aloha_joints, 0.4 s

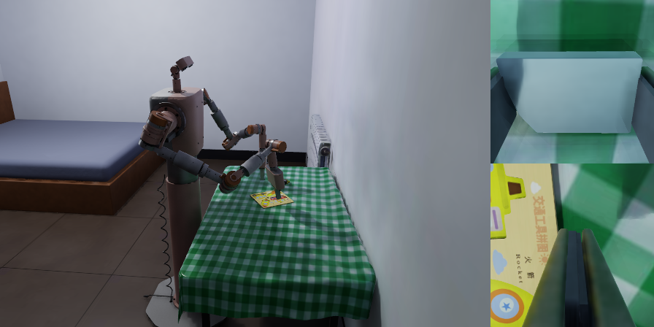R joints 153 -93 -138 -66 40 101 24, 508 -57 60, 17 9 -98, 40 -92 -1, 0. L joints -114 -70 141 -114 -36 107 -61, 408 267 34, 1 -8 -100, 0 -100 8, 47. Camera 513 -1776 863, -10 93 -34, 99 10 0
[-1.990, -1.221, 2.453, -1.998, -0.620, 1.874, -1.057, 0.61, 2.672, -1.627, -2.415, -1.146, 0.699, 1.767, 0.425, 0.00]

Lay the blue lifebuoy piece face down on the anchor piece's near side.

[-1.989, -1.224, 2.475, -1.983, -0.594, 1.875, -1.061, 0.55, 2.660, -1.653, -2.388, -1.111, 0.644, 1.783, 0.411, 0.00]
